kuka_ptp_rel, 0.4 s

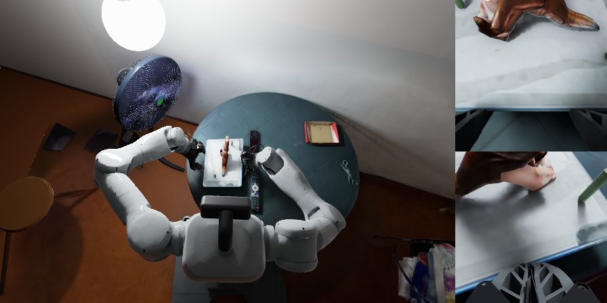R joints -65 -52 47 -97 1 40 43, 446 -73 45, 32 46 -83, 92 -35 17, 0. L joints 5 -46 29 -78 -46 8 -43, 446 126 47, 1 -50 -87, -100 -1 -1, 79. Camera -118 -8 1251, 46 1 -89, 4 -100 1

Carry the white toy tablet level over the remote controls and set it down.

R: PTP_REL {A1 -0.84, A2 -2.11, A3 -1.01, A4 3.80, A5 -0.87, A6 -2.78, A7 -1.87}
L: PTP_REL {A1 3.91, A2 -1.75, A3 -1.05, A4 4.64, A5 1.44, A6 -2.84, A7 -0.17}
